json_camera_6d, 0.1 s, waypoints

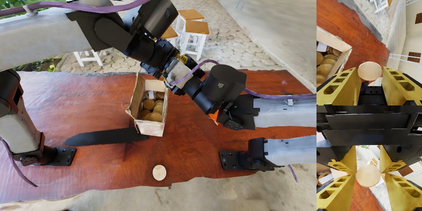R 55 -130 396, -49 -72 49, 60 -69 -40, 59. L 34 -143 400, 49 -7 87, 61 -69 -39, 50. Camera 515, 1 -56 -83
{"right": {"position": [0.055, -0.130, 0.396], "rotation": [-0.627, -0.095, -0.773, 0.602, -0.689, -0.404], "gripper": 0.059}, "left": {"position": [0.034, -0.143, 0.400], "rotation": [-0.628, -0.720, 0.296, 0.606, -0.691, -0.395], "gripper": 0.050}}

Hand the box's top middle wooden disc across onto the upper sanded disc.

{"right": {"position": [0.062, -0.122, 0.399], "rotation": [-0.631, -0.095, -0.770, 0.598, -0.692, -0.405], "gripper": 0.048}, "left": {"position": [0.035, -0.141, 0.400], "rotation": [-0.616, -0.729, 0.298, 0.621, -0.682, -0.387], "gripper": 0.046}}
